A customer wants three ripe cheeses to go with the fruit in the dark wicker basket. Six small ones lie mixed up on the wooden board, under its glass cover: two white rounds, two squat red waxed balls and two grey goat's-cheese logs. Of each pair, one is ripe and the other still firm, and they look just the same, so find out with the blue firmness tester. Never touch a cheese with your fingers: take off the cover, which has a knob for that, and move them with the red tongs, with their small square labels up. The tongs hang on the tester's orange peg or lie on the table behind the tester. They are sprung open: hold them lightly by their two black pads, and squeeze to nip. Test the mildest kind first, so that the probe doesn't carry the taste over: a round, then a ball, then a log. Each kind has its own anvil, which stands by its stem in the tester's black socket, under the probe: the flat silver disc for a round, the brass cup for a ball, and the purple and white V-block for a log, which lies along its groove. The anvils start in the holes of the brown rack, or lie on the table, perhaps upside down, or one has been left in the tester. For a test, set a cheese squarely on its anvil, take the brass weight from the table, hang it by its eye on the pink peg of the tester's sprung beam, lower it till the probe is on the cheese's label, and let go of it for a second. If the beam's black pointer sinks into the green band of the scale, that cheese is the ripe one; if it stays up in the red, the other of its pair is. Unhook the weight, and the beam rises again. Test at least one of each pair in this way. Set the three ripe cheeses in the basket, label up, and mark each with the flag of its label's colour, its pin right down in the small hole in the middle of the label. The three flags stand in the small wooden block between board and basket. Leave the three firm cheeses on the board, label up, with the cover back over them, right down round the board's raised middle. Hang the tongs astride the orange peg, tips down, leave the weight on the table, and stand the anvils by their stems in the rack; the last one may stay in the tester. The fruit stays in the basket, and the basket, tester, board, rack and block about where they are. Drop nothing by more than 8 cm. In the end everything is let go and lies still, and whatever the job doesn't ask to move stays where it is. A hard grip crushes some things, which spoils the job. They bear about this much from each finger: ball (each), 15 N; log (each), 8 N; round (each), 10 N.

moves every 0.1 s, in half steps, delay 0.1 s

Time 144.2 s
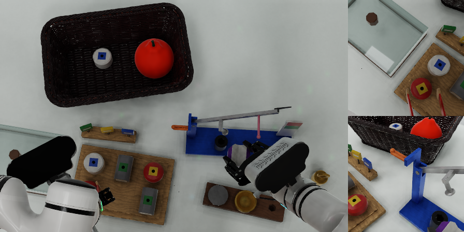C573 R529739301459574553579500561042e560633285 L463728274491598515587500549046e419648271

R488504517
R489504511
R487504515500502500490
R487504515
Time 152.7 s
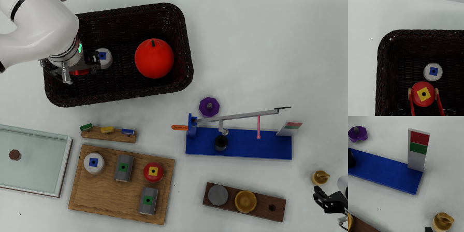C573 R574743285485587548596500529048e588634283 L456719334497598518599501516043e424632280

L498542496
L498536496
L498538500
L498540496
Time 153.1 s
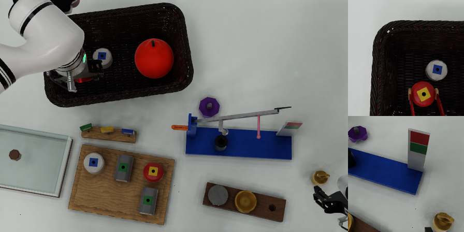C573 R574743285485587548596500529048e588634283 L457728334497598518599500516043e425638279

L498530498
L496524498
L496520498
L496518498
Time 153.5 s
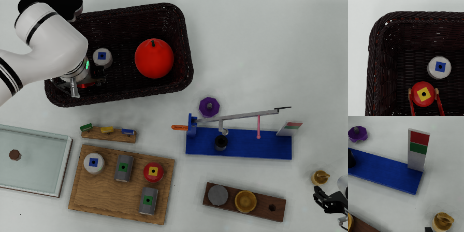C573 R574743285485587548596500529048e588634283 L457733334497598518599500516043e427641279

L498518498
L498518498
L496516498
L496512500500500500508
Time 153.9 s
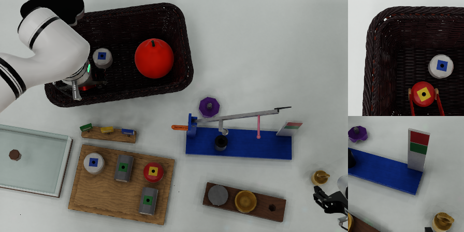C573 R574743285485587548596500529048e588634283 L457736334497598517599500516043e427642279

L496510500
L496506498
L496504498
L496502498
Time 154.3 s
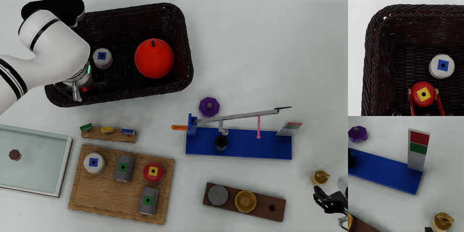C573 R574743285485587548596500529048e588634283 L457738334497598517599500516044e428643279

L496502498
L496502498
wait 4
L500500500500500500509
hold
hold
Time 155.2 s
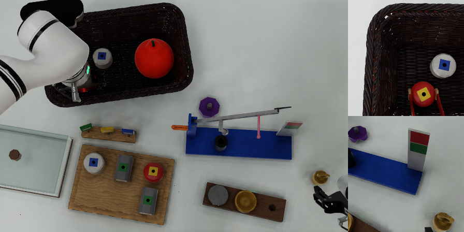C573 R574743285485587548596500529048e588634283 L456738334497598517599500516044e427643278

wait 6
L500474500
L500448500
L500414504
L502394504
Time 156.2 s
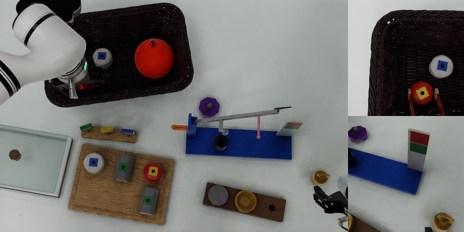C573 R574743285485587548596500529048e588634283 L456731333497598517599500516044e426639279

L526412503502502498490
L550440499504502498490
L566466495506504497486
L568480497506504497489
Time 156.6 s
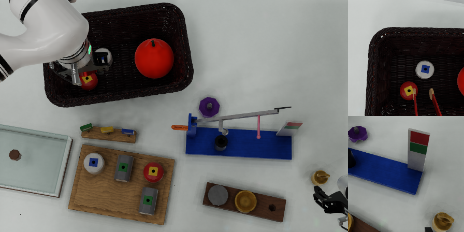C573 R574743285485587548596500529048e588634283 L462716333498598519599499516038e426632281

L570488495506504497508e533512511
L570488497506504497509e535514510
L572488495506504495506
L572488495506504495500
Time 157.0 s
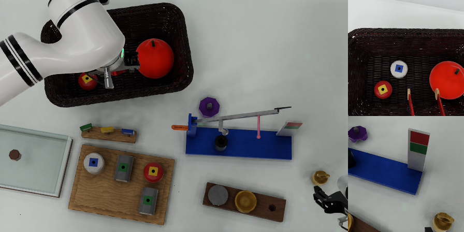C573 R574743285485587548596500529048e588634283 L476713333501597523599496514045e432633283

L572488495506504497500
L572488495506502497500
L572488495506504497500
L570488495506504497500
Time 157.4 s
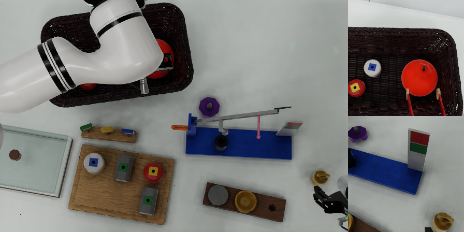C573 R574743285485587548596500529048e588634283 L490710332504596527599493513046e440633285

L570488495506502497500
L570488495506504497500
L570488495506504497500
L570488495506502497500
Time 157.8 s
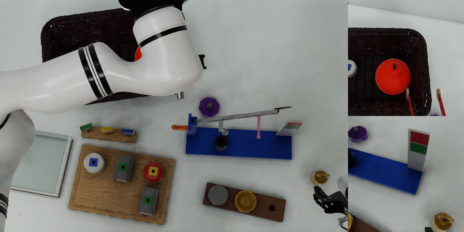C573 R574743285485587548596500529048e588634283 L504708331506595531599490511046e450632286

L572488495506504497500
L572488495506504497500e556504494
L544492496500460482500e537518492
L516498494493416467500
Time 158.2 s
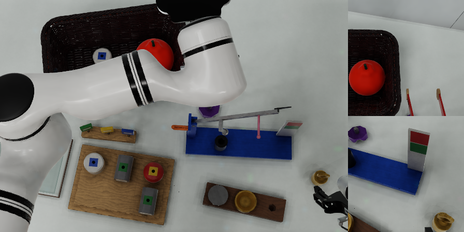C573 R574743285485587548596500529048e588634283 L517706331509593535598485516046e460633286

L498504498490404465500
L500504496490406465500
L500502496490406465500
L500502498490406465500
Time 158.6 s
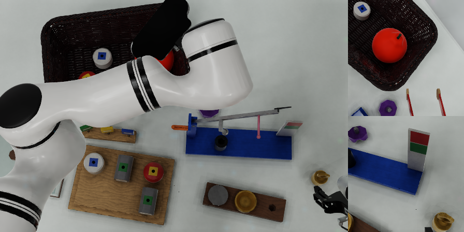C573 R574743285485587548596500529048e588634283 L518705331509593536555466576046e462637284

L502504496490406465500
L500504496488406465500
L500502496488406465500
L500502498490404465500e518530484
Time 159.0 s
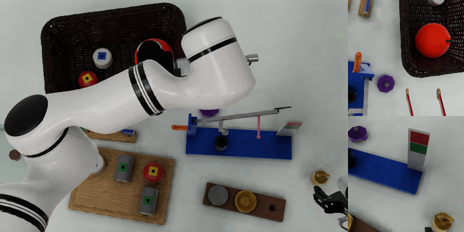C573 R574743285485587548596500529048e588634283 L518705331509593535480467592046e464642282

L500504496490406465500e518530484
L499506494490406465500
L500504496490406465500
L502502496490406465500
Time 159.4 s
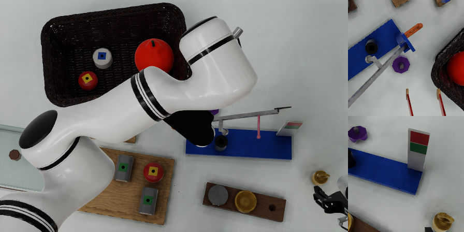C573 R574743285485587548596500529048e588634283 L518705331508593535416488553046e467647279

L502528496494448481500
L502554496498490496500
L499566494e485518493
L500564496e484514498
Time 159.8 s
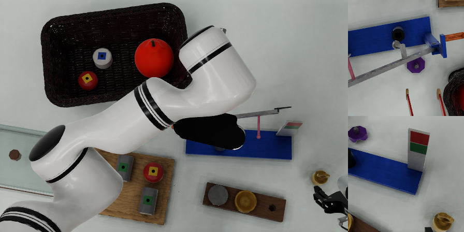C573 R574743285485587548596500529048e588634283 L518712330509593535403500524046e468652276

L498558498
L498548498
L502540498
L502524498e493492507
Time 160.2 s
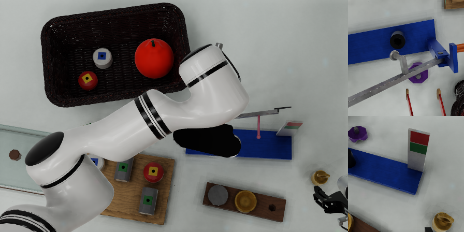C573 R574743285485587548596500529048e588634283 L518723330509593535403500523046e466655275

L502518498e489488511
L500516502
L500516500
L502518498
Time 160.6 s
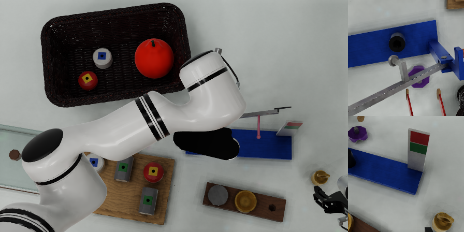C573 R574743285485587548596500529048e588634283 L518727330509593535403500524046e465654276

L500516498
L500516498e493488509
L500516498e493484513
L500508504
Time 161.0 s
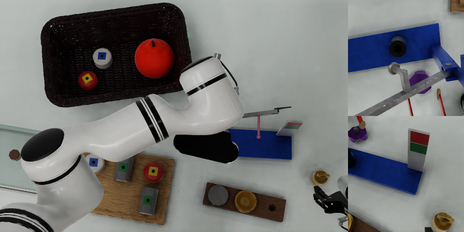C573 R574743285485587548596500529048e588634283 L518731330508593535403500523046e465654276

hold
hold
hold
hold
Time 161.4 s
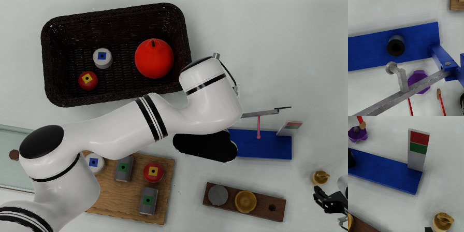C573 R574743285485587548596500529048e588634283 L518732330508593535403500523046e464653277

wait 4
L500516498
L502534496
L498534496
L498524498
L498518500e503492506
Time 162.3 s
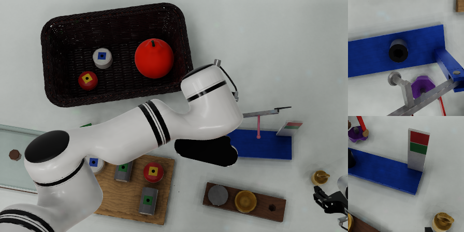C573 R574743285485587548596500529048e588634283 L519737330509593535403500524046e465655276

L498520500e501488508
L497508506500498500487
L496500504500498500487
L500498502500498500490
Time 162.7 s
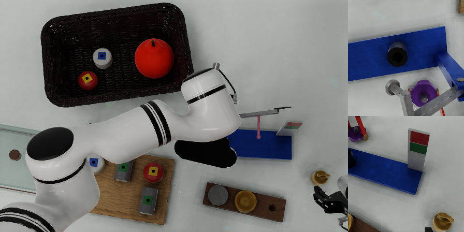C573 R574743285485587548596500529048e588634283 L518740330508593534403500523044e465654276

L500498502500500500490
L500498500500500500490
L500492500
L498486500
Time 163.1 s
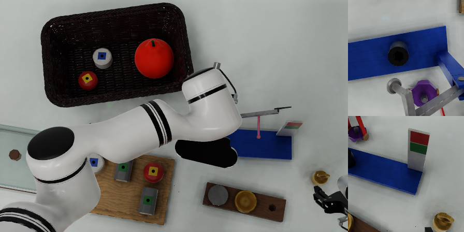C573 R574743285485587548596500529048e588634283 L519739330508593534403500523044e465653277

L496462502
L498440502
L500458504
L498486502
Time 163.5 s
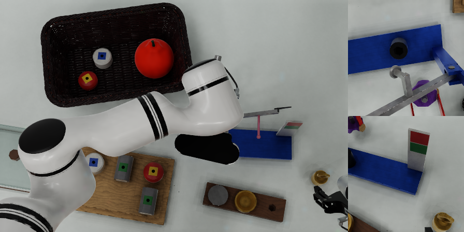C573 R574743285485587548596500529048e588634283 L518732330508594534403500523044e464651278

hold
hold
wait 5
L500456500
L500410500
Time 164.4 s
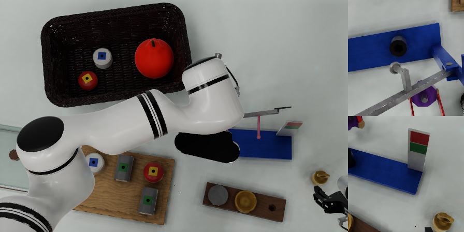C573 R574743285485587548596500529048e588634283 L518729329508594534403500523044e463649279

L502392500502510500490
L497400490502518500490
L492426481502526500490
L491448475502534500490
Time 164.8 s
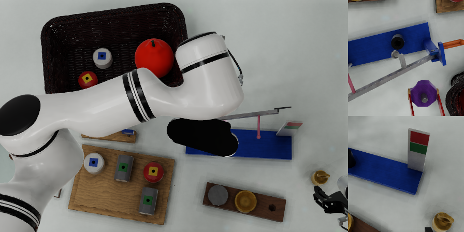C573 R574743285485587548596500529048e588634283 L518710327512593534405500532044e459642283

L487466467500536500490
L484472463500536500490
L484480459500534500490
L484486457500534500490
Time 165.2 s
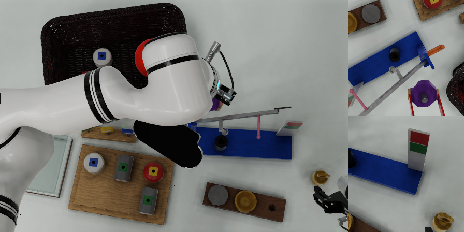C573 R574743285485587548596500529048e588634283 L516702320520593530418500557044e450640284

L483492453500536500490e461516492
L483496451498536500490e463520490
L483502449498534500490
L483504451500534498490
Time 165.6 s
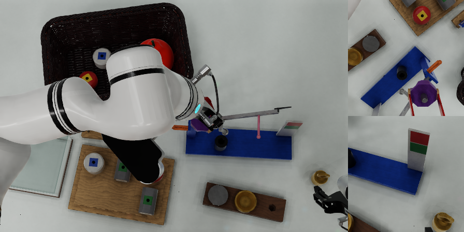C573 R574743285485587548596500529048e588634283 L513701309527593523436500577044e442642283

L483510455500536500490
L486516461500536500490
L490524465498536498490
L491528467498534498490
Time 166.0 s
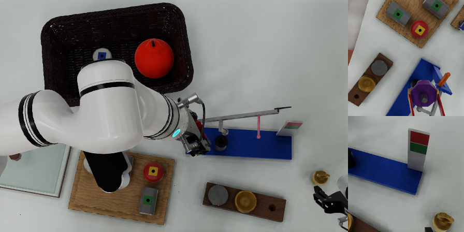C573 R574743285485587548596500529048e588634283 L510703300532593515460499592044e435645280

L493536473500534500490
L494542479500536500490
L496548482498534498490
L498552482498534498490
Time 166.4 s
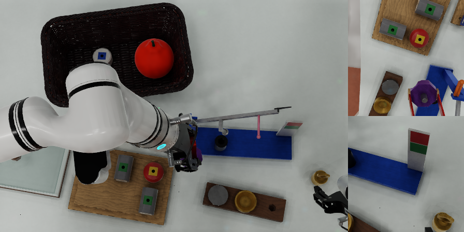C573 R574743285485587548596500529048e588634283 L508711295535594505487499599044e430648277

L498554482498534498490
L498552484498534500490
L498552484498534500490
L500552482498534498490
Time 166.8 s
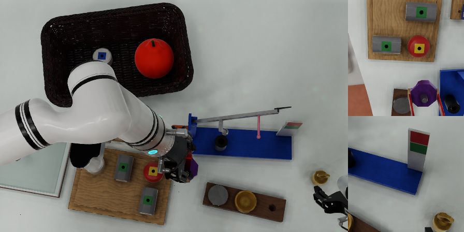C573 R574743285485587548596500529048e588634283 L507722292535594495515499599044e430651275

L501550488498522498490
L503544494498512500490
L504536496500508500490
L502526498e507518489
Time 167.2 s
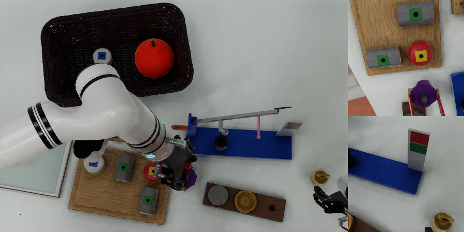C573 R574743285485587548596500529048e588634283 L506732290534594489530500595044e432655274

L502522498
L502520498
L502516500
L502514502
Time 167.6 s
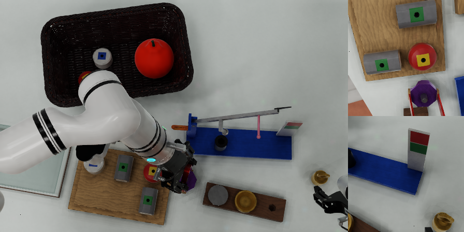C573 R574743285485587548596500529048e588634283 L506736289534594489531500595044e433657272

L502516502
L502516500
L502510500500502498508
L502506500
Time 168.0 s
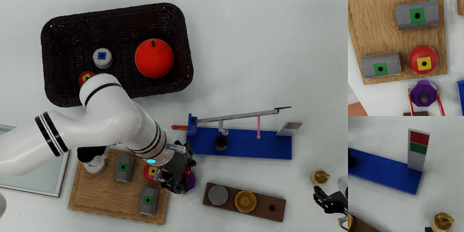C573 R574743285485587548596500529048e588634283 L506739289534594489531500595044e433658271

L502504500
hold
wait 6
L500500500500500500509
hold
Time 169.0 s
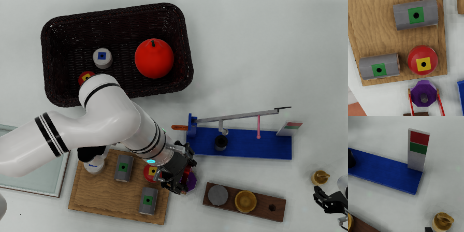C573 R574743285485587548596500529048e588634283 L506740289534593489532500595044e433659271

hold
hold
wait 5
R500500500508462479505 L500476500
R500500500514422456505 L500452500
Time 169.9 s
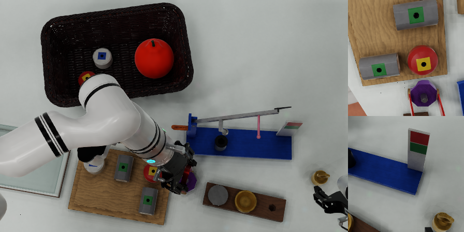C573 R575743285486587548594496535049e586634283 L506739289534593488532500595045e433658272

R492500499513410452500 L492450503506512503500
R490500499513410452500 L480458500511524507500
R490500499515410452500 L474470499511530507490
R490502497513410452500 L470480501513532509490
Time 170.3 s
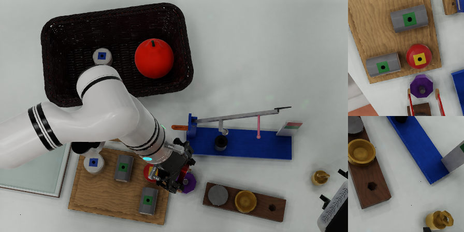C573 R576742285486586548546462580052e571639284 L504730288531594489542497591044e432654274

R491502495513412452500 L470484499513534509485
R490502497513410452500 L470484499513536509488
R491502495513410452500 L470486499513534509508
R492502497513410452500e458526478 L470486497515534509509
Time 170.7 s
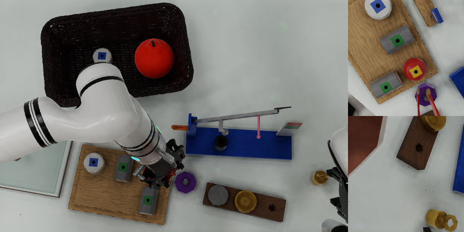C573 R576742285486586548471450582052e556647280 L498727288523597490564493576037e430649277

R491504495513410452500e466522479 L468488499515534509506
R496500500515414452500 L468490501513534509500
R494502497513412452500 L468492501513532509500
R491504493511410453500e476518478 L468494499515534509500
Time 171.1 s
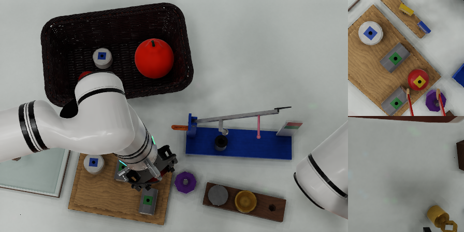C573 R575742285486586549413466535052e548652275 L492725286516599494582490557046e428645278

R493502495513410452500e498502498 L468496499515534509500
R498500500515414454500 L468498501515534509500
R472500503512442477500 L468500501515534509500
R442500500506468501500e500494504 L468502499513532509500e485500493
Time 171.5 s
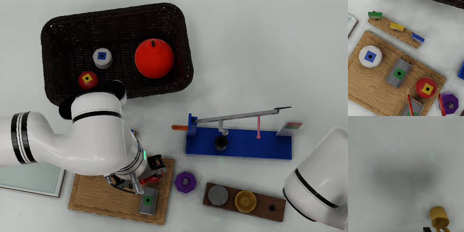C573 R574742285485586548404499471052e545655272 L486725285510600501594490533046e426643278

R432498501507472507500e503492506 L466506499513532509500e483502492
R436498505509474507500 L466508497513534509500
R434498505507474507500 L468508499513534507500
R432500501505472508500e496490504 L468508499513532507500
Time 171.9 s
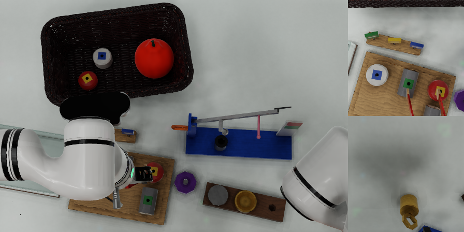C573 R561742285472583548413498451052e544654272 L480726285505600509600494507046e423642276

R432498503507472507500e499488506 L468508499515532509500
R436498507507474507500 L470508499515534507500
R436498505507472507500 L482504500508520503500
R434500501507470507500 L492500503
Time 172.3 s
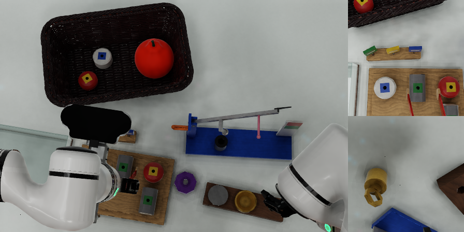C573 R547742285458579544425496434052e542652273 L474728284503599517599499484046e419641274

R434500501507472507500e495484507 L498498504
R434500501507472505500e495480507
R436500507507472505500
R436500507507472507500
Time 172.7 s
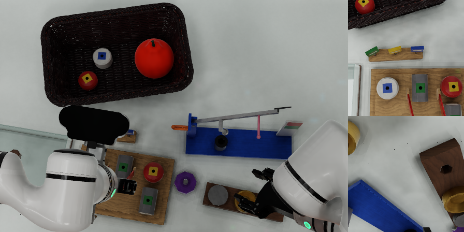C573 R533742286445575538440497420052e541649273 L473728284503598517599500483046e418641274

R462500500504482504500
R468502499502486502500e510482515
R460504500502482504500e516478520
R463500512505484506500
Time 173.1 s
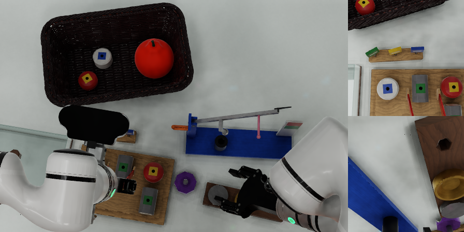C573 R523743285438572531453497412052e539647273 L473728284503598517599500483046e418641274

R481500506504492502500
R482500500502492502500
R480502498502490502500e522482518
R480502500502490502500e529478523
